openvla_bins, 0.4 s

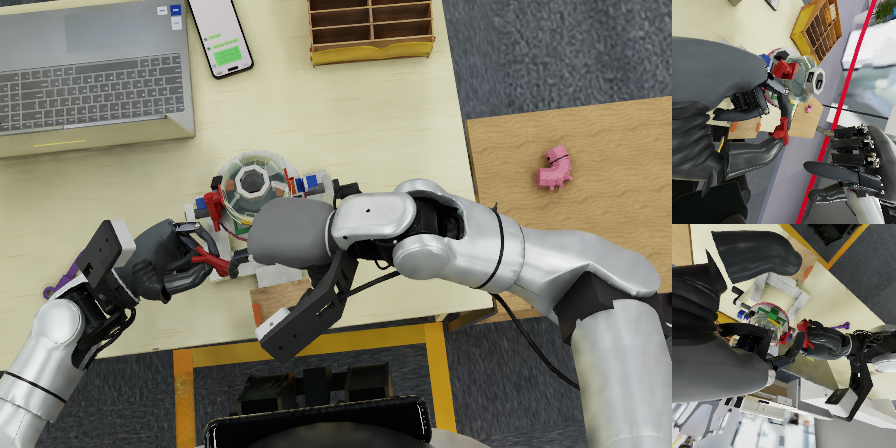R -86 75 930, -38 52 77, -77 -64 6, 69, tips 77 65 136, 74 141 146, 46 91 76, 21 106 83, 1 113 79. L -156 46 970, 95 23 -20, -30 83 -48, 11, tips 58 -115 88, 55 -130 122, 32 -104 59, 13 -114 66, -8 -116 61. Camera 1233, 0 -20 -98

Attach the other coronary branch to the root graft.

103 108 130 217 129 115 194 128 127 128 128 129 128 128 128 128 128 128 128 128 128 128 128 128 128 128 128 128 0 128 128 128 128 128 128 128 128 128 128 128 128 128 128 128
